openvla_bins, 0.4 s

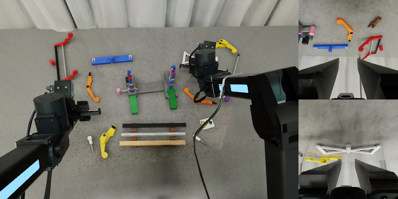R 208 -144 831, 14 -43 89, -98 -17 7, 26. L -225 15 651, -4 -36 93, -100 6 -2, 30. Camera 761, 0 -38 -93

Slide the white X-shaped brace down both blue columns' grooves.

129 128 137 128 128 128 78 128 128 128 128 128 128 87
